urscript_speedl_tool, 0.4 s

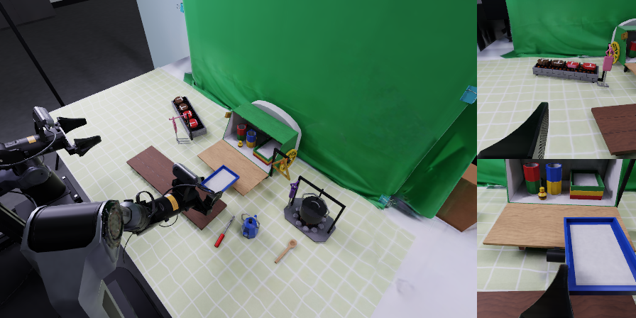R -82 611 424, 62 42 67, 74 -1 -68, 69. L -461 531 583, 71 19 67, 68 3 -73, 100. Camera 698, 0 75 66, 100 0 0

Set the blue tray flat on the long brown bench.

speedl(in_tool([-0.064, -0.004, -0.098, 0.07, -0.01, -0.01]), a=5) # right
rq_move(105) # right
speedl(in_tool([0.000, 0.000, 0.000, 0.00, 0.00, 0.00]), a=5) # left
rq_move(0) # left
